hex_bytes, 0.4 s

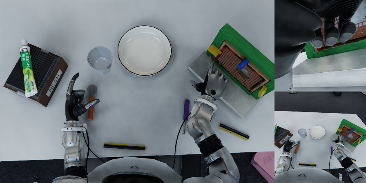R 217 910 300, -20 73 65, -56 46 -69, 84, tips -5 -42 139, -7 -148 131, 13 -74 87, 27 -78 83, 40 -81 75. L -145 857 231, 79 -26 56, -57 5 82, 85, tips -15 44 135, -17 151 126, 5 79 82, 19 82 79, 34 82 75. Camera 947, 0 97 25, 100 0 0

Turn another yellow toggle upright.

7FB7F97F4800800800000800800800800800800800800800800800800800800800800800800800800800000800800800800800800800800800800800800800800800
